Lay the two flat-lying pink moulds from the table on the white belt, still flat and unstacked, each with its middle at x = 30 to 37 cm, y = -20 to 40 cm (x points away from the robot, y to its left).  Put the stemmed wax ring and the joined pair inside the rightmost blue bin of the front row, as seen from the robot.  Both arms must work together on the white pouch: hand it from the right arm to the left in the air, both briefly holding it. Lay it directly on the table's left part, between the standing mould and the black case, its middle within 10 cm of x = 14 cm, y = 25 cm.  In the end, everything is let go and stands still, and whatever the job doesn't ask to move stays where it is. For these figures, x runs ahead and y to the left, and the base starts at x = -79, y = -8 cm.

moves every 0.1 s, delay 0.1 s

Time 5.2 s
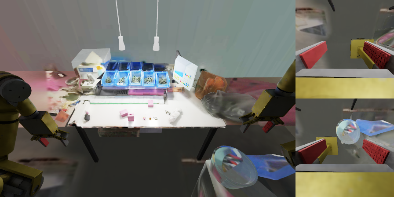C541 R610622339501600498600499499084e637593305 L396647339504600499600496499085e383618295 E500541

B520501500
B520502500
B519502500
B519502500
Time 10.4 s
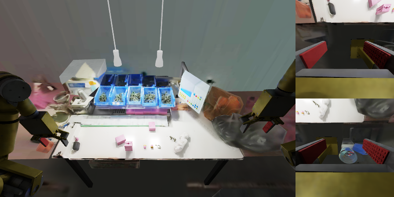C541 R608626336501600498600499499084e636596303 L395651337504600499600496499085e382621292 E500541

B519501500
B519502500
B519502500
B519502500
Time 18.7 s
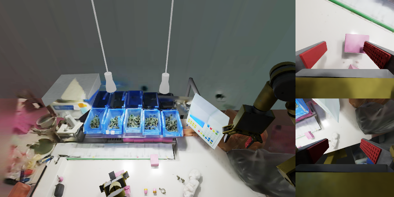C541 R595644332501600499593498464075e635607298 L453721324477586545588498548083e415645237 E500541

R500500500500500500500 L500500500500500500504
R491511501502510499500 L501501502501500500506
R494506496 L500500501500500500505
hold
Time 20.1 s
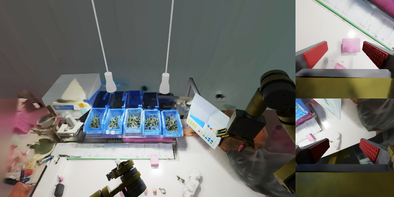C541 R592647331501600499592499460074e632610297 L463711334478592534583499556082e428640251 E500541

L507500509498498499500e496494526
L500497506
hold
hold
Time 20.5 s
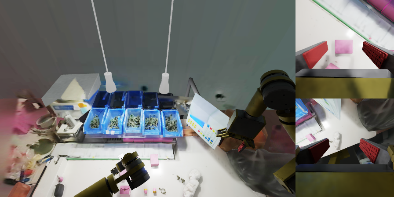C541 R592647331501600499592499460074e631611296 L466711337479593531581499559082e429638259 E500541

hold
R493509498500504500500 L499511498
R486517496500509500500 L498521497
R477528493500513501494 L498526498e489501507
R470537491500517501494e486522487 L499528499e489500511
R467542488499520500492e481525484 L498522501500500500494
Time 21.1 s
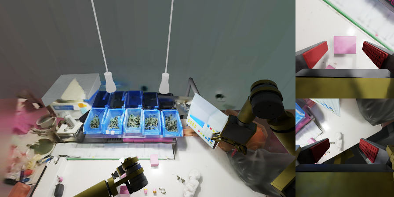C541 R585656330501600500583499444070e627617293 L465720336479593530581499559082e427638260 E500541

R465545487499521500500 L499517500500500500494
R463545487500521500500 L499508500500500500488
R464545487500520500500 L499502500500500500488
R464545487499520500494 L500500500500500500488
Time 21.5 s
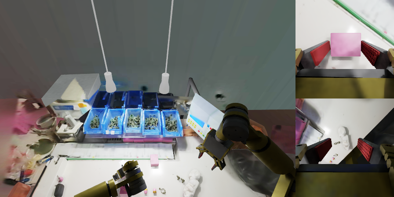C541 R570675325500600500560500420064e618627285 L465726336479593530581499559069e425638261 E500541

R464545486499521500494 L500500500500500500488e496499507
R464544486500521500493 L500500500500500500488e496499507
R463544487500521500500 L499499501500500501494
R462544487499521500500e465514473 L500500500500500500494
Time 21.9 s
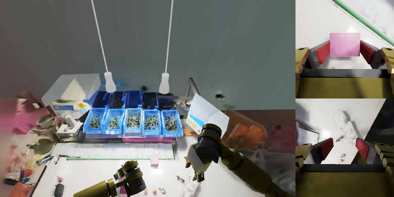C541 R554695320500600500529500404057e606636275 L465726336479593531581499559064e424638263 E500541

R463543486499521500500e465511474 L501500499500500500494
R460541485500522501500 L500500499500500500504
R459539485500522500500
R460534486499519500500
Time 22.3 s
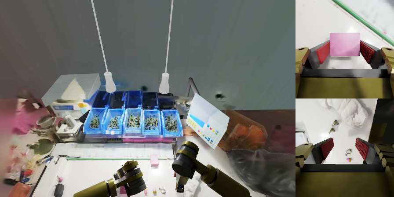C541 R538713315500600500495500400056e592640265 L465726336479593531581499559064e424638263 E500541

R461529487499517501500
R471520490500513500500e483496500
R480512492500508500500e491496504
R491506498500503500500
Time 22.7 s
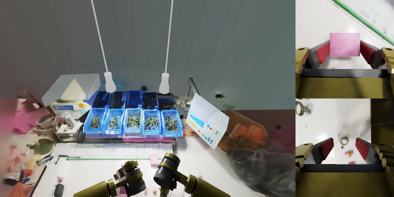C541 R523724311499600500471500404056e581639261 L465726336479593531581499559064e424638263 E500541

R498502498
hold
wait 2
R500501501
hold
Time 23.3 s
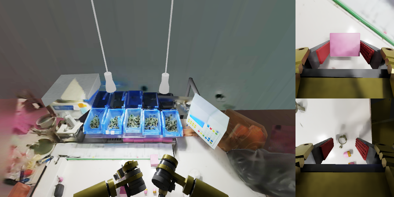C541 R522725310500600500470500405056e580639262 L465726336479593531581499559064e424638263 E500541

R501502501
R500503501
R500502501e504498507
Re505498508
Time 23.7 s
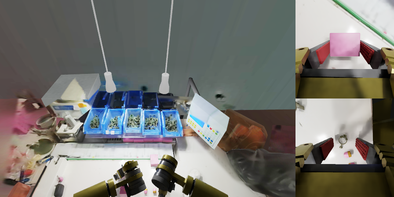C541 R521726310499600500470500405056e580639262 L465726336479593531581499559064e424638263 E500541

R501502502
R500502502
R500502501
R500503501
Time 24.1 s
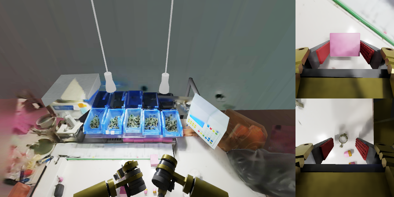C541 R521726311499600500470500405056e581638264 L465726336479593531581499559064e424638263 E500541

R500503501
R500502501
R500502501
R500502501
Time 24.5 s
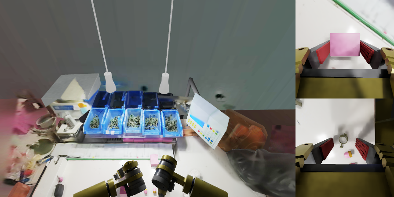C541 R521727311499600500470500405056e581638264 L465726336479593531581499559064e424638263 E500541

R500502501
R500502500
R500503500
R500503501
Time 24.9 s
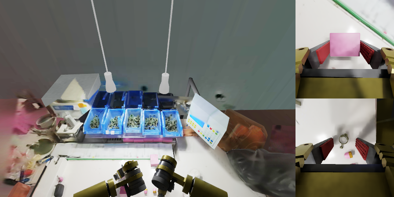C541 R521728311499600500470500405056e581638264 L465726336479593531581499559064e424638263 E500541

R500502501
R500502500
R500503500
R500503500
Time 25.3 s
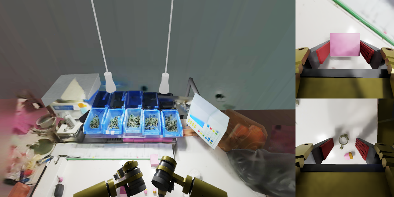C541 R521729311499600500470500404056e581638264 L465726336479593531581499559064e424638263 E500541

R501502500
R500500500
R500500500
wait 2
R500499500500500500494
R500497500500500500494
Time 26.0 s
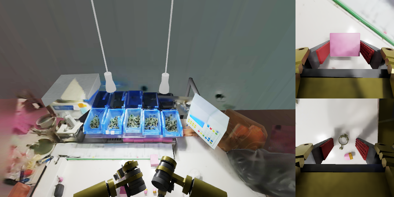C541 R521729311499600500471500404055e581638264 L465726336479593531581499559064e424638263 E500541

R500498501500500500488
R500499500500500500488
R500500500500500500488
R500500500500500500488
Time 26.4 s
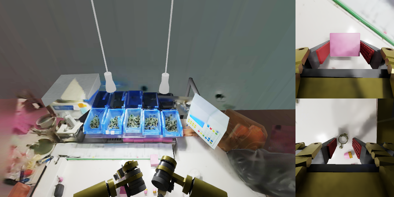C541 R521729311499600500471500404038e581638264 L465726336479593531581499559064e424638263 E500541

R500500500500500500488
R502501500500500500488
R502500500500500500488
R501500500500500500488
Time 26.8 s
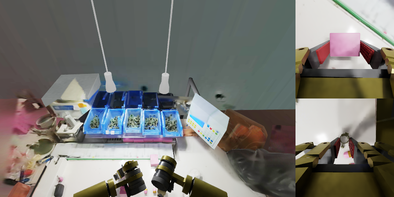C541 R520728311498600500470500404022e581638264 L465726336479593531581499559064e424638263 E500541

R501500500500500499489
R500500500500500500494
R500500500500500500494
R501500500500500500494
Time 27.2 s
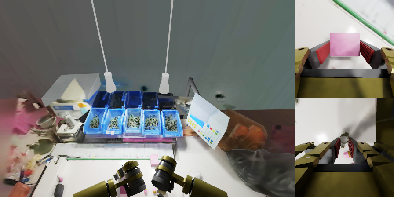C541 R520728311499600500470500404021e581638264 L465726336479593531581499559064e424638263 E500541

R500500500500500500504
hold
R500488500 L500488500
R500476501 L500476500
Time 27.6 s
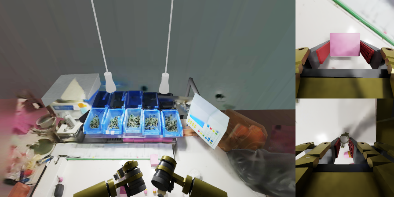C541 R520727311499600500470500405021e581638264 L465725336479593530581499559064e424638263 E500541

R501463508 L494471511499505500500
R504454515501499501500 L488468521499511500500
R507456530504497503500 L478481535500519499500
R511461542506495504500 L471496546500526499500
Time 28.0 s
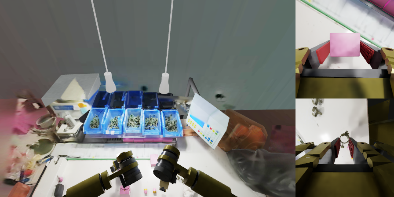C541 R522711316498600502472501404021e582637268 L462713343484593532589500547064e418638267 E500541

R515464547506495503500e519489530 L465499550501526500500
R516466548506496503500e520486532 L466499551502526500500
R517466549507496502500 L473508543502519501500
R516466548507495502500 L480517536501512501500
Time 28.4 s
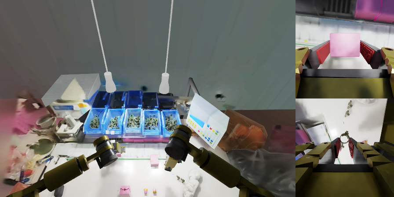C541 R528696335493599510479508403021e589632280 L449714363498593537600499508064e399635276 E500541

R515466548506495503500 L490521524500506501500e502495508
R516466549506496503500e520478530 L496522516e512499503
R514470552507496502500e520475531 L502519506
R513474555507495501500 L499515502
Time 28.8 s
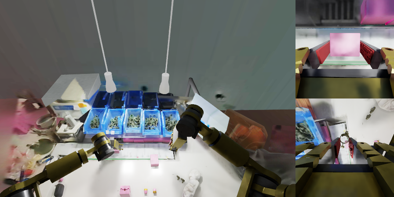C541 R534682356488598518486517402021e595624291 L445723372500593537600500500064e398632280 E500541

R510480557507496502500 L500508501500500500520
R507485558507496502500 L500502500500500500520
R504491558506496502500 L500500500501500499516
R502494559506496502500 L500500500500500500505
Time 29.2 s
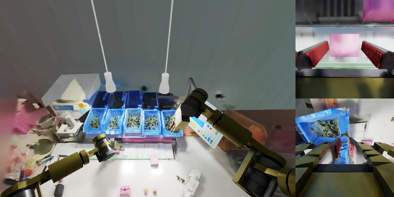C541 R538675381484595527493527404021e598613301 L445726373500593538600500500080e399632280 E500541

R502503551506496501500e497472518
R501511542505497501500e496477514
R502520529
R501526517
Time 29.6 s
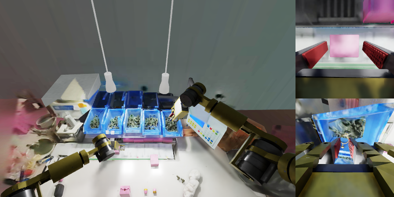C541 R539678402480592534497534406021e597603308 L445726373500593538600500500082e399632280 E500541

R499524509
R499521505
R499511503500500500516
R500503500500500500516
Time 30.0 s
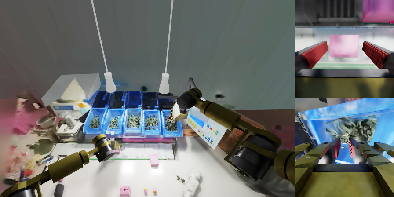C541 R539688406481592534497534406022e592600309 L445726373500593538600500500082e399632280 E500541

R499500500500500500513e505496503
Re505495503
R501498501
hold
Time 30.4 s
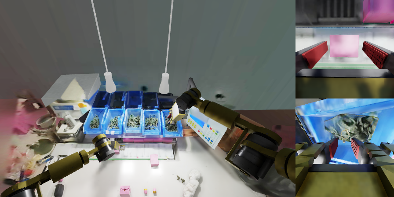C541 R537688406480592534497534406034e592598310 L445726373500593538600500500082e399632280 E500541

hold
hold
R500487499 L500489496
R500474498 L500478493
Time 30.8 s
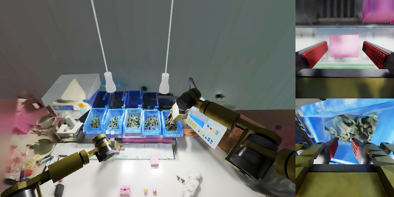C541 R537687406480592534497534406034e593599310 L445725372500593537600500500082e399632280 E500541

R500466483500496498500 L506467488
R500462467499493496500 L510459484500501499500
R501480452498489494500 L522471486498513499500
R500496440497486493500 L532484489496524500500
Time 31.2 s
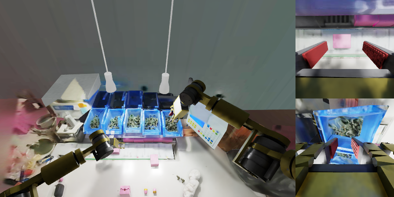C541 R537673395482593531506533406034e600602309 L449711367502593537600499495082e396633279 E500541

R504508436495485492500 L537489492496526500500
R507513438495484492500 L542491493497526499500e514493511
R514522442495484493518 L541493493498526498500e516495508
R519529446495484493518e513530476 L543493492499526497500
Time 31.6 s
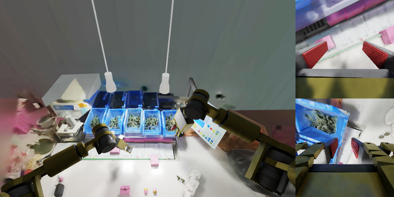C541 R540676369486597521531525408037e608610303 L466706362516595528589498455082e398629284 E500541

R525535451495484493531e511532472 L542494492500526497500
R526540453494485494522 L542496492501525497500
R530538454494485494527 L541499493502525496500
R531536453494484495517e520522471 L541502492502526495500e519493507
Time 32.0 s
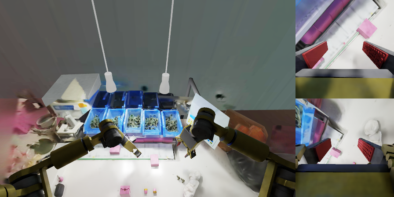C541 R551692348493599511554514417069e616621293 L485705359530593519564495423082e403625290 E500541

R531531454494486495511e517523468 L540505492503525495500e522494504
R528526455494487496500 L542506492504524494500
R522518466495490498500 L537508493504523494500
R516512476497494498500e506512480 L534510493504520494500
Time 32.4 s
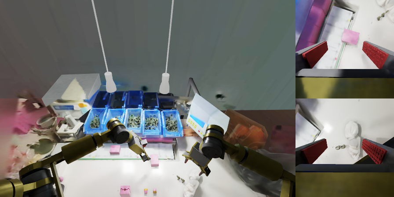C541 R564704330498600502571503430082e624628282 L503708355543590509528496404082e411621293 E500541

R508506487499496499500e495513483 L525508495504514496500
R499502494 L517505497503509497500
R499501498 L509502499501505498500
hold
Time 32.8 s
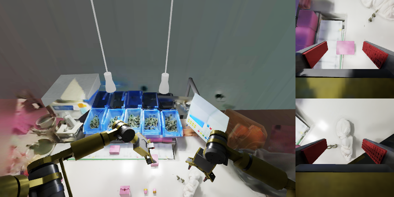C541 R568706325499600500575501434082e625631277 L512711353550586504508500400082e417618295 E500541

hold
hold
hold
R499509500500499500500 L500510499
R500519501500497500500 L499521499
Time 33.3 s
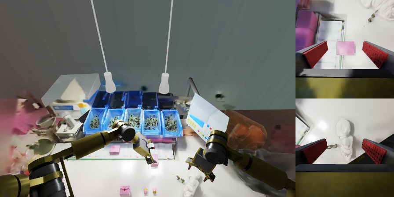C541 R568707325499600500575501434082e625631277 L512712354550586504507500400082e419617295 E500541

R500530500499496500500 L499526500
R500537500499497499500e488511486 L500528499
R501534499e486513484 L500522499500500500494
R499528498 L500516500500500500494
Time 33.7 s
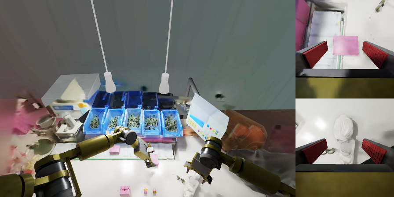C541 R568720325500600500578500438082e623634274 L512723353550586504507501400082e424615295 E500541

R500521499500500500494 L501508500500500500488
R500516499500500500494 L502500500499499500488
R500508499500500500488 L500499500500500500488e501495503
R500501499500500500488e496503495 L500499500500500500488
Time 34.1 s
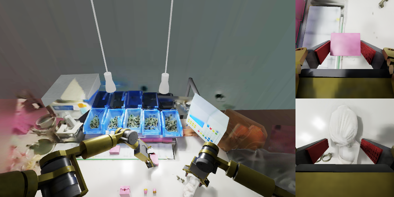C541 R568728325500600500578500438075e621635271 L513726353550586504507500400065e429611296 E500541

R500500500500500500488e497503495 L498502500500500501488e503498500
R499501500500500501488 L500500501500500500494
R500500500500500500488 L501499500500500500494
R500500499500500500488 L500500500500500500494
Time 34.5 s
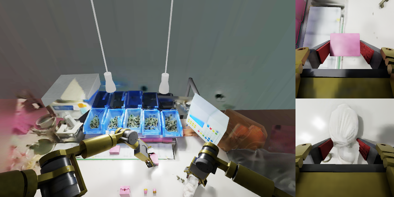C541 R567729325500600500578500438055e620636270 L513725354550586504508500400064e429611297 E500541

R499500500500500500488 L499500500500500500504
R500500500500500500488
R500500500500500500488
R501500500500500500488
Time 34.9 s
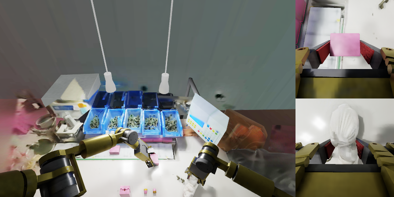C541 R567729325499600500578501438045e620636270 L513725354550586504508500400064e428611297 E500541

R500500500500500500494
R500500500500500500494 L500488500
R500500500500500500494 L500476500
R501500500500500500504 L491473503500496502500
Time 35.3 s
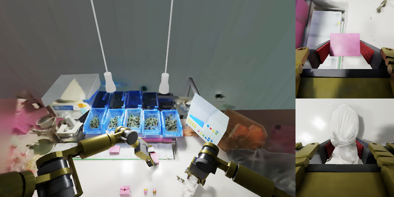C541 R567729325499600500578501438045e620636270 L513721354550586504508500400064e424614296 E500541

L485471506499490503500
L481483506498482505500
L478493507497475507500e494519483
L476499507498474506500e500521478
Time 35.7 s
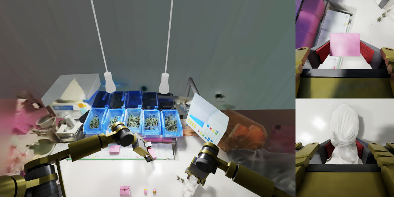C541 R567729325499600500578501438045e620636270 L505712356542590512531498405064e414619294 E500541

L477501508498473504500
L475502507499473504500
L475500508501473503500
L476501507502473501500
